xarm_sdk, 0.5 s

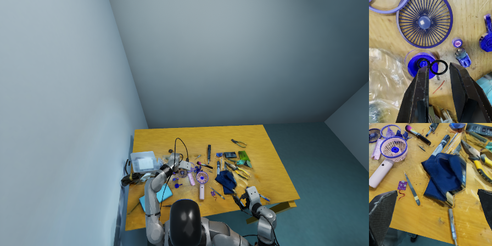R 161 -290 166, 75 29 -60, 33 -94 -4, 82. L 339 51 61, -2 0 -100, -99 15 2, 18. Camera -51 8 990, 65 -2 -76, -4 -100 -1
right.set_servo_cartesian([160.5, -289.5, 166.0, -176.6, -53.0, 16.7])
right.set_gripper_position(850)
left.set_servo_cartesian([338.9, 50.6, 61.0, 179.1, -0.4, -98.8])
left.set_gripper_position(185)

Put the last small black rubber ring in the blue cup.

left.set_servo_cartesian([355.7, 67.5, 50.3, 179.4, 0.1, -97.8])
left.set_gripper_position(116)
